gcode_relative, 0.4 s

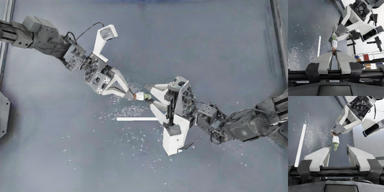R 46 -27 103, 49 81 -32, 54 0 84, 38. L 45 41 98, -51 -80 -32, -52 -1 85, 5. Camera -169 -9 788, 29 1 -96, 0 -100 -1

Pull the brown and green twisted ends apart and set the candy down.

T1 G91 G1 X-0.6 Y-1.3 Z-0.3 A-0.1 B-1.4 C0.0 S37.7
T2 G91 G1 X-0.3 Y-0.1 Z-0.1 A-0.1 B1.6 C0.1 S0.0
